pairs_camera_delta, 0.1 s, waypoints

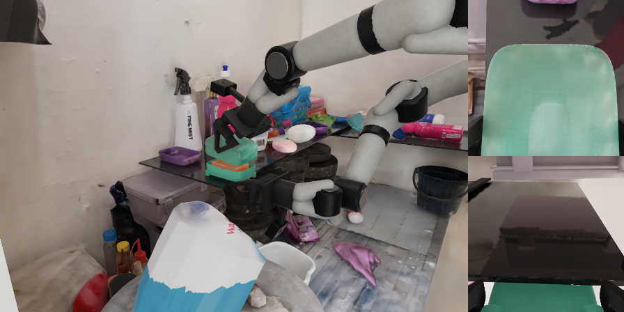R 25 60 764, -77 -19 60, -63 24 -74, 71. L -7 -31 752, -42 56 71, 67 -34 66, 77. Camera 574, 0 -95 -31

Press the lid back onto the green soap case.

R: position x=+0 y=+0 z=-1 rotation rx=+0.1 ry=+0.3 rz=+0.2 grip=-7 | L: position x=+1 y=+11 z=+3 rotation rx=-0.2 ry=+0.3 rz=-0.1 grip=-16
